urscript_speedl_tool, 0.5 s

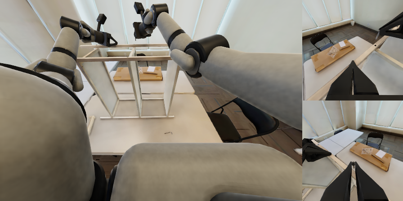R -98 90 677, -60 35 72, 78 5 62, 8. L -234 131 667, 59 39 70, 76 1 -65, 0. Base. Camera 681, 0 71 70, 100 0 0

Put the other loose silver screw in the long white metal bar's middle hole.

speedl(in_tool([-0.010, -0.031, 0.016, 0.06, -0.01, -0.02]), a=5) # right
rq_move(255) # right
speedl(in_tool([0.003, 0.002, 0.002, 0.00, 0.01, 0.00]), a=5) # left
rq_move(255) # left
set_base([0.000, 0.000, 0.000])
